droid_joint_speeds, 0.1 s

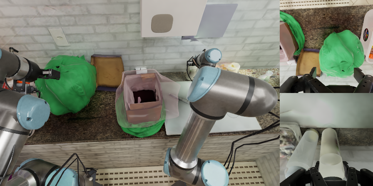R joints 67 -70 112 -166 -77 -20, 688 -399 158, 59 -2 -80, 0 100 -3, 56. L joints 71 -127 111 -103 -81 -15, 373 365 443, 50 -1 -87, 3 100 1, 88. Camera -91 -1 981, 56 -2 -83, -5 -100 0

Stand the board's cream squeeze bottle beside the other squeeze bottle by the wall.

[0.05, 0.03, -0.02, -0.07, -0.04, 0.11, 0.82, 0.00, 0.00, 0.00, 0.00, 0.00, 0.00, 0.00]
